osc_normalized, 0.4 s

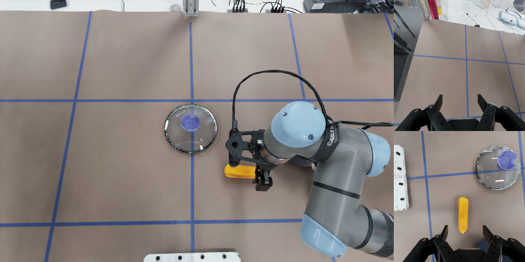R 345 -180 93, 0 0 -100, 100 -9 0, 88. L 388 897 263, 30 -12 -95, 1 -99 13, 88. Camera 183 5 786, 36 -3 -93, -2 -100 3

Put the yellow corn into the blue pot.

[-0.011, 0.050, -0.270, -0.008, 0.007, -0.021, -0.75, 0.000, 0.000, 0.000, 0.000, 0.000, 0.000, -1.00]
